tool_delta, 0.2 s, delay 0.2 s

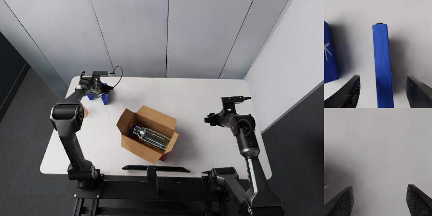R 256 715 381, -2 83 55, 100 -1 5, 60. L -359 880 648, -4 89 45, 100 1 7, 51. Camera 978, 0 86 51, 100 0 0

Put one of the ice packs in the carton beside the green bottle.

R500500500500500500501 L505500521500502500499
